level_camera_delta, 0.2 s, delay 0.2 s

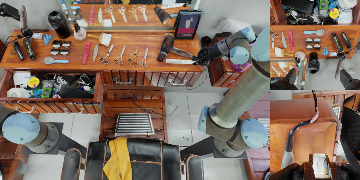R 386 880 622, -55 83 6, -10 0 -100, 25. L -487 502 552, 2 88 48, -100 0 3, 88. Camera 925, 2 90 44, 100 -2 0

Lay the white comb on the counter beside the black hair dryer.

R498520499500500500521
